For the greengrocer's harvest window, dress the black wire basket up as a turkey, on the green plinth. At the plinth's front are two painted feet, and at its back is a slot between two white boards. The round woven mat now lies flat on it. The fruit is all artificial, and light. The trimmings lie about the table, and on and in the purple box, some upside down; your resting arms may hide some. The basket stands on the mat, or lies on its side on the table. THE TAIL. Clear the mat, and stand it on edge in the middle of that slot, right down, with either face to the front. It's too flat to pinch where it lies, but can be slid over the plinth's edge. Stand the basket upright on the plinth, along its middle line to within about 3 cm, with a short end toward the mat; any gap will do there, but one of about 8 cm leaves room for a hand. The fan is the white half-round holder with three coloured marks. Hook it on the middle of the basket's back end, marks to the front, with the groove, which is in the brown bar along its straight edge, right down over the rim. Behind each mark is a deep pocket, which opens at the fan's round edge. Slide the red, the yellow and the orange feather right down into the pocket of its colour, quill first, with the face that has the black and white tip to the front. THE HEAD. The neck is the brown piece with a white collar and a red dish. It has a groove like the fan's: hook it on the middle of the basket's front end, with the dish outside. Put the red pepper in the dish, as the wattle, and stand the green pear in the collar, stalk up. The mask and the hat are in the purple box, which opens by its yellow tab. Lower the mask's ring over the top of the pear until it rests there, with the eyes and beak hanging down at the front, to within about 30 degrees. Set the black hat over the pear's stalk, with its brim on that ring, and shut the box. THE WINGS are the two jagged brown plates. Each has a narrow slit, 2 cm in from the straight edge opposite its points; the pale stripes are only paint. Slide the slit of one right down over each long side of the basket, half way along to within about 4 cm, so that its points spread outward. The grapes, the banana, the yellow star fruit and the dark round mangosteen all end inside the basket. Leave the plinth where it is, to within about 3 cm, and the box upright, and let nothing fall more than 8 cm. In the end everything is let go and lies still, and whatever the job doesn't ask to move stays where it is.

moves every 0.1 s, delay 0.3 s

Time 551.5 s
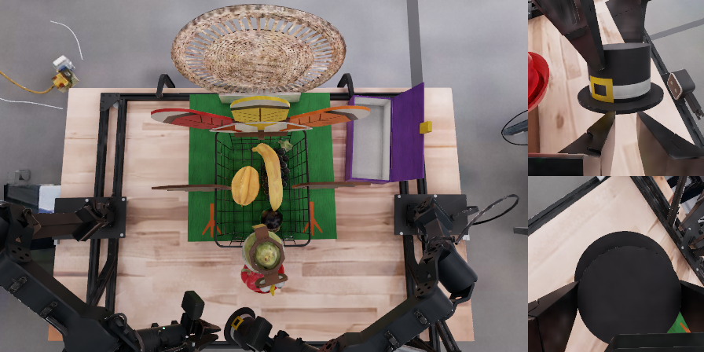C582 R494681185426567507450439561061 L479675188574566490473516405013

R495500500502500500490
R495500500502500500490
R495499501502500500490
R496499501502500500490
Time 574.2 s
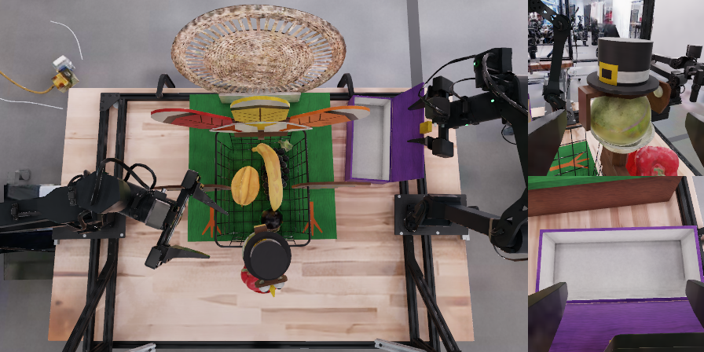C582 R595683307449586504508500600078 L481640242593509464465496407078

L468515509503489512500
L469514509503489511500
L481509505502494507500
L484506505502495506500
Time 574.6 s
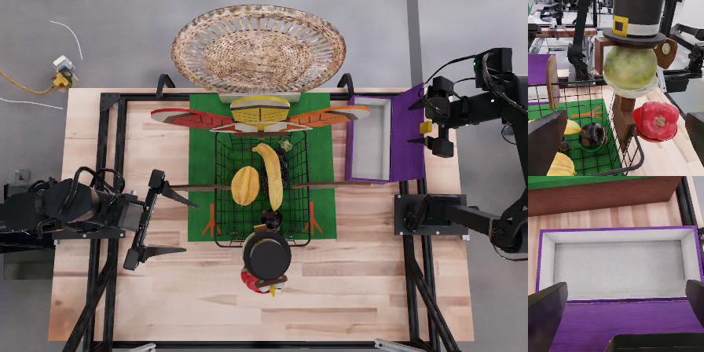C582 R595683307449586504508500600078 L466647246594528481482496402078

L483507505502495506500
L482507504501494506500
L486506504501495505500
L489503504501496503500
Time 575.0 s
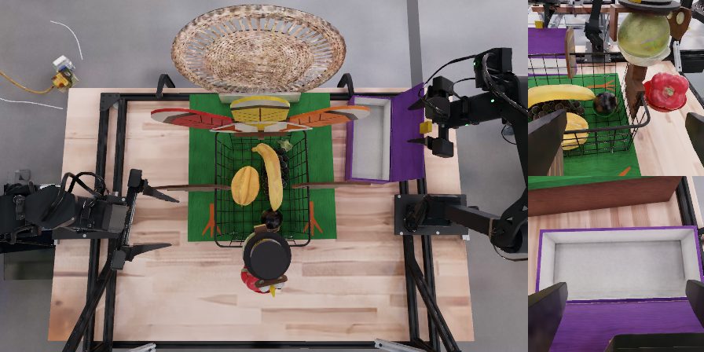C582 R595683307449586504508500600078 L459650247592537489489498401078

L491503503501497503500
L493503502501497502500
L494502502501498502500
L495503502500498502500
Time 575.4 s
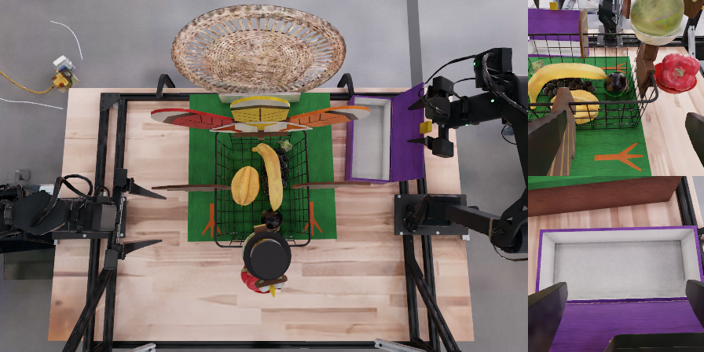C582 R595683307449586504508500600078 L453653249590544496496499400078

L495502501500498502500
L495502502
L496501502501498501500
L497501501
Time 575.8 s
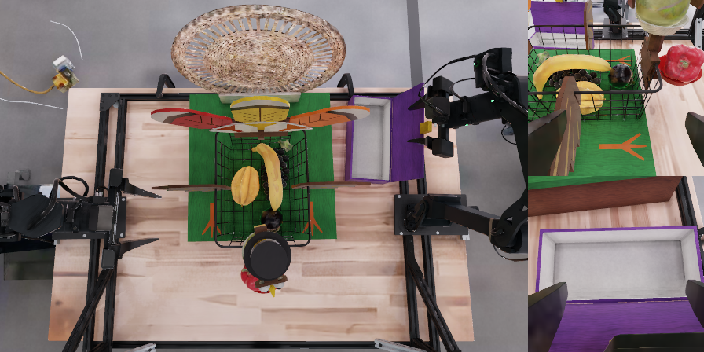C582 R595683307449586504508500600078 L450654249589546499499500400078

hold
hold
hold
hold
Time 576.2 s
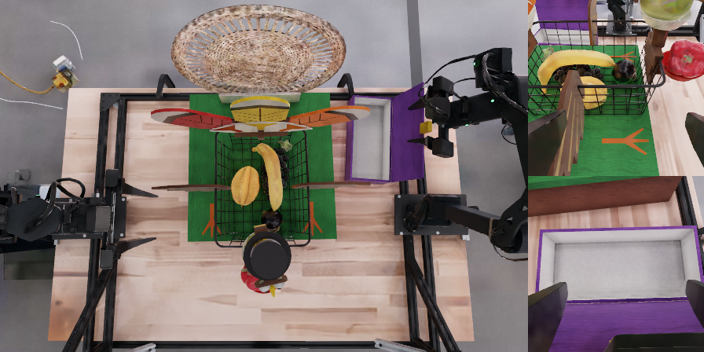C582 R595683307449586504508500600078 L449654250588547501501501400078

R504501500500500499468
R509502499500499499468
R510502499499499500479
R509502499500500500495
